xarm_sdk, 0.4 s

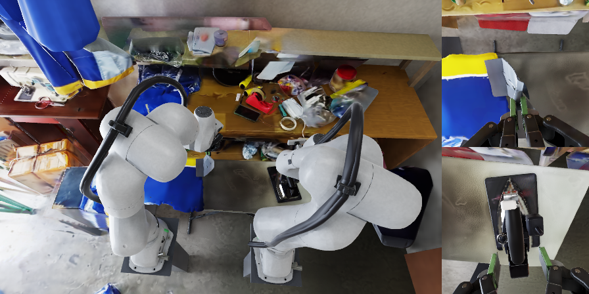R 313 -371 71, 8 2 -100, 25 -97 0, 59. L 414 60 53, 4 1 -100, 10 -99 0, 8. Camera -190 -46 1113, 52 3 -86, 7 -100 0
right.set_servo_cartesian([312.8, -370.9, 71.2, -180.0, -5.0, 14.2])
right.set_gripper_position(575)
left.set_servo_cartesian([414.3, 60.4, 53.4, -179.9, -2.0, 5.8])
left.set_gripper_position(82)

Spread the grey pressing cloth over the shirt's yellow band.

right.set_servo_cartesian([312.7, -370.9, 71.2, -180.0, -5.0, 14.3])
right.set_gripper_position(572)
left.set_servo_cartesian([415.8, 58.5, 52.6, -179.9, -2.1, 5.8])
left.set_gripper_position(0)
